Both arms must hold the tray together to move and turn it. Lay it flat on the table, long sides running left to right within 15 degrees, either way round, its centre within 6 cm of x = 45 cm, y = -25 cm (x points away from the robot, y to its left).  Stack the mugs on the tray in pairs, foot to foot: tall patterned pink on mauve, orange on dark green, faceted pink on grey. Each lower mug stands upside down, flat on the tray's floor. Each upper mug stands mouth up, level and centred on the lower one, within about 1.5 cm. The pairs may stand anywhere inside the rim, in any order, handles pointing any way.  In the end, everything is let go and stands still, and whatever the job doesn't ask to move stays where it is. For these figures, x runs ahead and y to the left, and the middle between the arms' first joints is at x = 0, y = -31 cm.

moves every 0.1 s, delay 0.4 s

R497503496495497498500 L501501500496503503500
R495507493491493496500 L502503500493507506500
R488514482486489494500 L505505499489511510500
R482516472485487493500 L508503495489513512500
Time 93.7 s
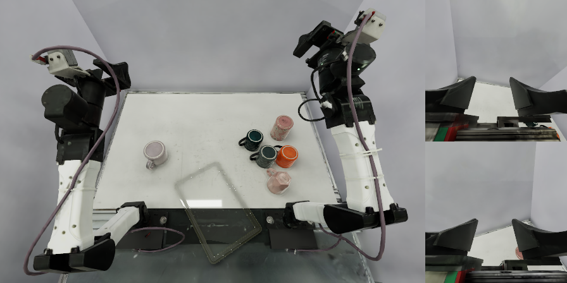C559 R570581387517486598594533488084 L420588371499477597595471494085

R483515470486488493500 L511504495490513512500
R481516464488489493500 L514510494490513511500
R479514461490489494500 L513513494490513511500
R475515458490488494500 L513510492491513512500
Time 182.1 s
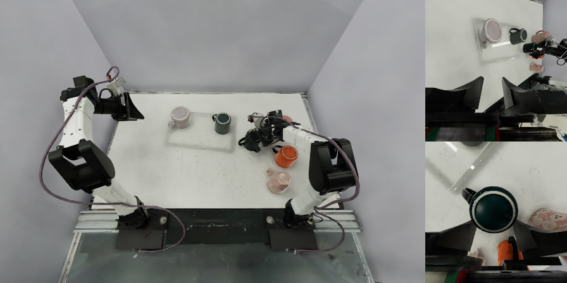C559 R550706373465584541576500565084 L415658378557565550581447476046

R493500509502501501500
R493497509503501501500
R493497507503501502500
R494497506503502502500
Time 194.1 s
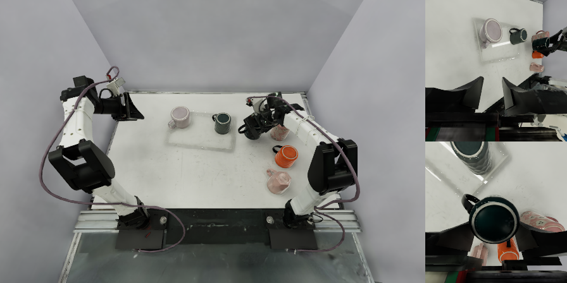C559 R542681380464583543577500564084 L415658378557565550581447476046

R465500498498504497490
R465504501499504497490
R461507502499504497490
R461507504500504498490
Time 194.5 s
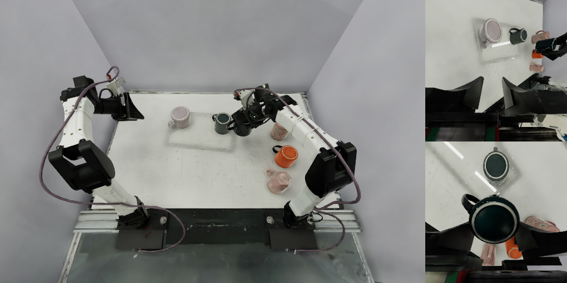C559 R528672376462583541575501566084 L415658378557565550581447476046

R464506506501504498490
R462508508502504498490
R461510509503504498490
R462509511503504499490
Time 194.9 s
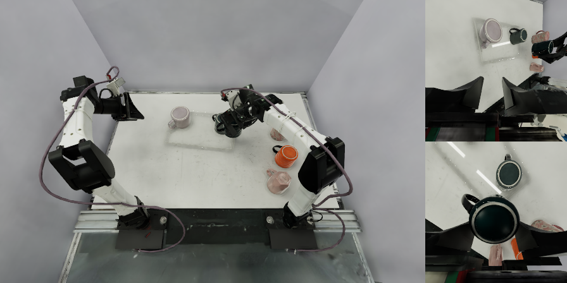C559 R515674375463584539575502566084 L415658378557565550581447476046

R461511512503503499490
R459511515504503500490
R462510517505503500490
R462513519505503500490
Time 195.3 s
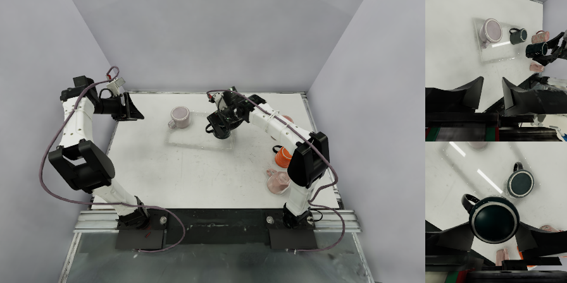C559 R503677374464585537575503566084 L415658378557565550581447476046

R461515521505503500490
R464514524505503500490
R471519528505503500490
R478524530505503499490
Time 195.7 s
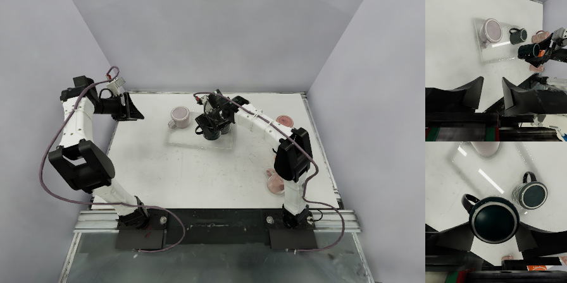C559 R491682376464586536575503566084 L415658378557565550581447476046

R486523528505503499490
R492524525505503499490
R497522521505502500490
R499517520506502501490
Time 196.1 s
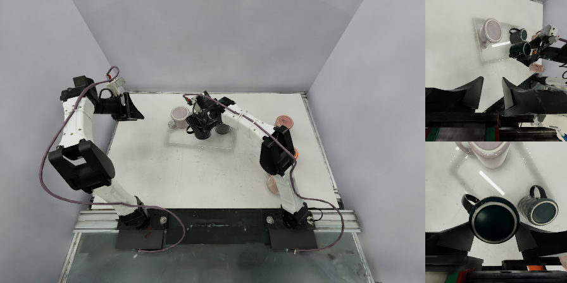C559 R481689382464586537575504566084 L415658378557565550581447476046

R499512517507502501490
R501516514505502500490
R504520511504502499490
R504520510504502498490
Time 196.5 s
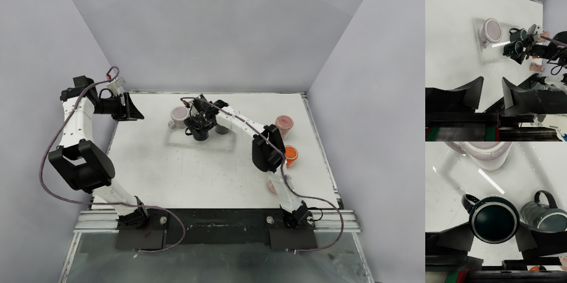C559 R478696385465586537576503565084 L415658378557565550581447476046

R505520510504502498490
R505518510504502498490
R504517511504502498490
R504516510504502498490
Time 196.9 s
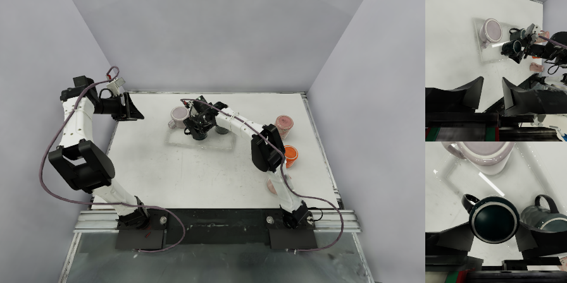C559 R478699386463585538576503565084 L415658378557565550581447476046

R505515510503502498490
R506515509503502498490
R506513509503502498490
R506512509503502498490
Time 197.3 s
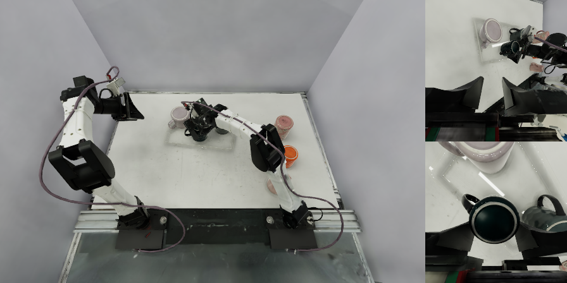C559 R477701386463585538576503565084 L415658378557565550581447476046

R506511509503502498490
R506511509503502498490
R506510508503502498490
R506511508503502498490
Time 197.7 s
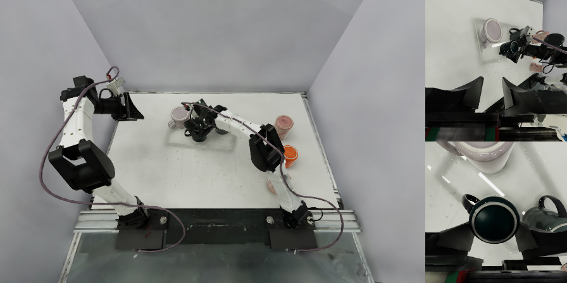C559 R477703386463585538576503565084 L415658378557565550581447476046

R507510507503502498490
R505506507502501498490
R503501505
R500497504
R498494502
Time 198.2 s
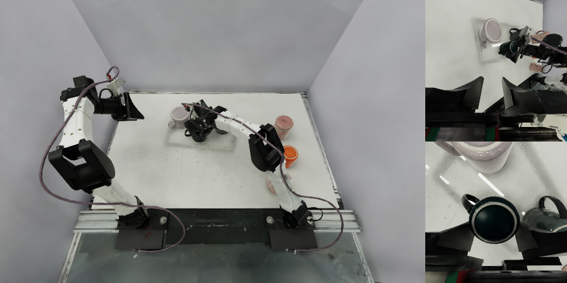C559 R478705387464584540576502565084 L415658378557565550581447476046

R497495501
R497495501
R497495501
R497495501
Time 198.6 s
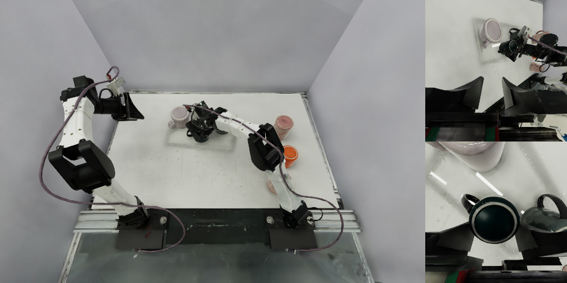C559 R479707388466585541577501564084 L415658378557565550581447476046

R497495500
R498497500
R499499498
R500500498
